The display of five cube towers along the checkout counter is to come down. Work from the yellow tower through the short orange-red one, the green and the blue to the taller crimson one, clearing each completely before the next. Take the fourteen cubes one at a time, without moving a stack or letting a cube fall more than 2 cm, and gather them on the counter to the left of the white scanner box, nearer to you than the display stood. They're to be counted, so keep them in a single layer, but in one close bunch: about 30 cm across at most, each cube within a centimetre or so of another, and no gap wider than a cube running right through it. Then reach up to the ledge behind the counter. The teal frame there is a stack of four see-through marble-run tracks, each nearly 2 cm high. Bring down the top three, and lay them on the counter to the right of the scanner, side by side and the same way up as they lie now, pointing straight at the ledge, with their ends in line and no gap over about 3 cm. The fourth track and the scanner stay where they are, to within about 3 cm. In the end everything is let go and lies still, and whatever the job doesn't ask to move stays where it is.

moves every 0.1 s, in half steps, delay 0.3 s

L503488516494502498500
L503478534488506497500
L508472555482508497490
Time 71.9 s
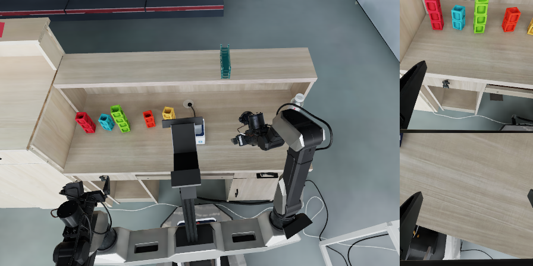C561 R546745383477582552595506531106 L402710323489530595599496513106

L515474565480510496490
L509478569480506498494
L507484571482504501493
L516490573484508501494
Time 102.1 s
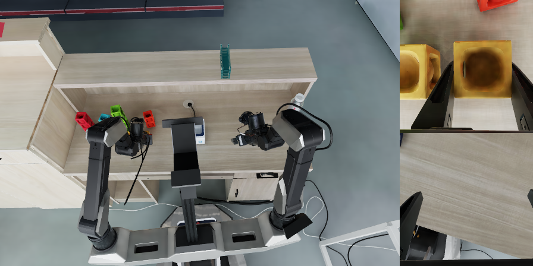C561 R546745383477582552595506531106 L427773401500576565600500500047

L503422508502492500500
L511402517502484498500
L525410544504476498509
L531428569506468498509
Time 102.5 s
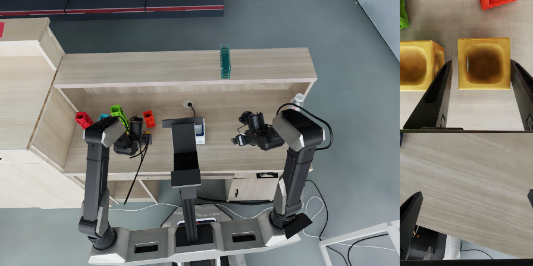C561 R546745383477582552595506531106 L426770400499577563600501501052

L531460561504476498507
L525482540502488500500
L514494523500492500500
L511498519500494500500
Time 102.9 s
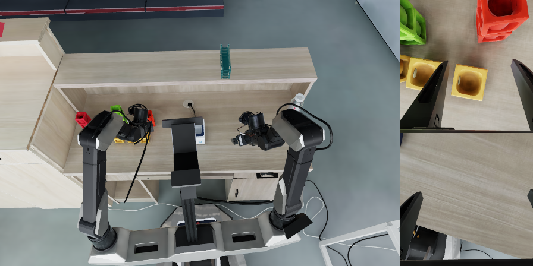C561 R546745383477582552595506531106 L430753410487576564598499521061

L509494517500494500500
L509494515500494500500
L509496515500494500500
L509496515502494500500
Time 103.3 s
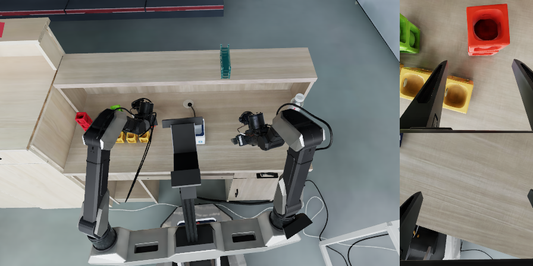C561 R546745383477582552595506531106 L432753413484577562597500526062

L507496513
L506498506
L504498502
hold
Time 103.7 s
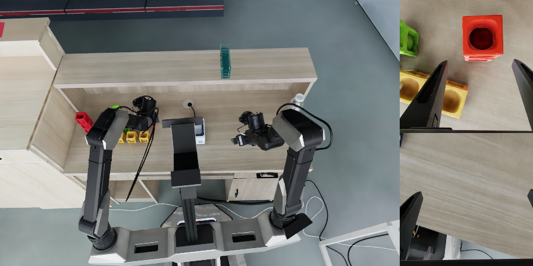C561 R546745383477582552595506531106 L433753416481576562596500529062

hold
hold
hold
hold
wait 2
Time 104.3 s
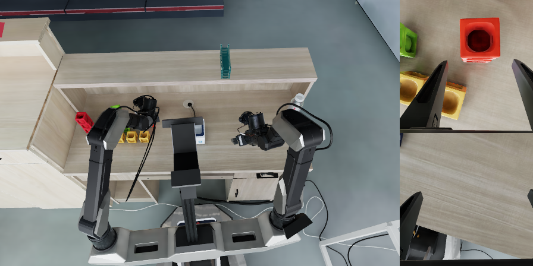C561 R546745383477582552595506531106 L434752416481576562596500529062

hold
L497516512
L494530524
L495528518
L491524515
L492518519
L492516521
